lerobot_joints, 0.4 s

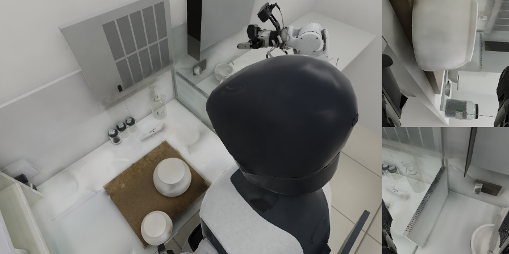R joints -58 -23 121 -101 -1 -13 74, 454 -451 486, 90 37 -24, 38 -93 -1, 120. L joints 152 -28 -64 -119 5 -49 50, 144 253 64, 95 -30 -12, 11 -3 99, 100. Camera 19 226 951, 43 -39 -81, -68 -74 0
{"right_j1.pos": -57.7, "right_j2.pos": -22.6, "right_j3.pos": 121.0, "right_j4.pos": -101.0, "right_j5.pos": -0.8, "right_j6.pos": -13.2, "right_j7.pos": 73.6, "right_grip.pos": 100, "left_j1.pos": 151.8, "left_j2.pos": -28.2, "left_j3.pos": -64.3, "left_j4.pos": -118.7, "left_j5.pos": 5.1, "left_j6.pos": -49.2, "left_j7.pos": 50.4, "left_grip.pos": 84}

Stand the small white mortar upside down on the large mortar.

{"right_j1.pos": -57.7, "right_j2.pos": -22.6, "right_j3.pos": 121.0, "right_j4.pos": -101.0, "right_j5.pos": -0.8, "right_j6.pos": -13.2, "right_j7.pos": 73.6, "right_grip.pos": 100, "left_j1.pos": 162.9, "left_j2.pos": -20.5, "left_j3.pos": -72.1, "left_j4.pos": -125.3, "left_j5.pos": 11.1, "left_j6.pos": -41.5, "left_j7.pos": 58.4, "left_grip.pos": 96}
